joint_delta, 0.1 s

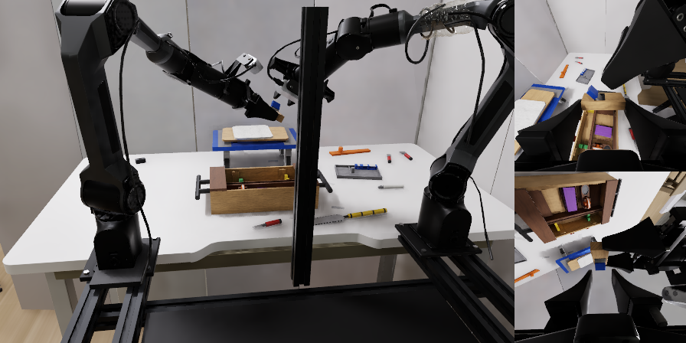R joints 59 73 -55 -36 33 -94, 249 -35 277, 62 45 -64, -11 86 50, 31. L joints -27 88 -54 -76 47 105, 259 1 245, 12 -86 -50, -99 -13 -1, 67. Camera -617 126 475, 91 -10 -40, -11 -99 0

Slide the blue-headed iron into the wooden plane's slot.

R498496497493507502501 L500500500500500500460
